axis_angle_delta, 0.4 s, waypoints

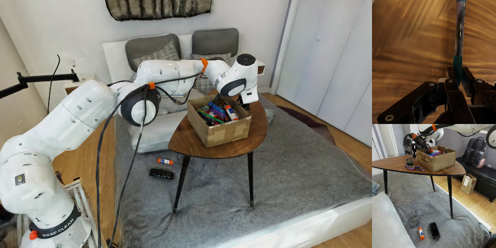R 902 2 22, 46 21 -86, 86 14 49, 10. Camera 138 -533 552, 47 66 -58, 81 -58 -1

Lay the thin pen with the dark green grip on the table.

position: 0.1 0.1 -0.1; rotation: -0.91 -0.37 -0.21 2.4; gripper: 0.0
